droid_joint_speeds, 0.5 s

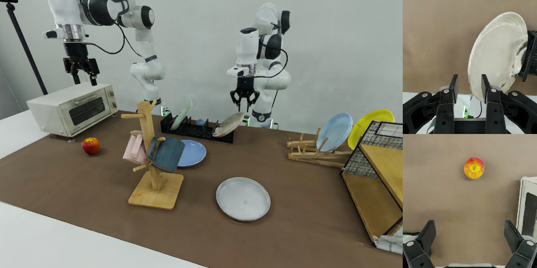R joints 2 -2 2 -103 1 104 7, 567 -356 308, 6 2 -100, -6 -100 -3, 88. L joints -4 -42 -18 -156 -10 115 -11, 305 287 166, 0 5 -100, 2 -100 -5, 36. Camera 1190 318 529, -83 -23 -51, -27 96 0

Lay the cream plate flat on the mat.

[0.00, 0.00, 0.00, 0.00, 0.00, 0.00, 0.00, 0.00, 0.00, 0.05, -0.02, -0.08, -0.02, 0.13, 0.00, 0.60]
